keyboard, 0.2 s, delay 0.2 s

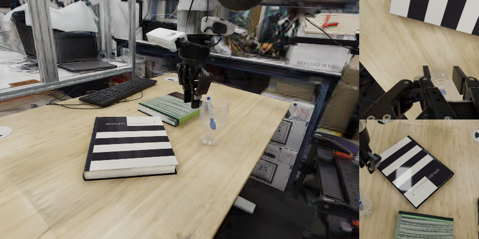R 52 203 560, 6 100 2, -45 1 89, 36. Camera 359, 4 42 91, 99 -10 0

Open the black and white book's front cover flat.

> f18 e2
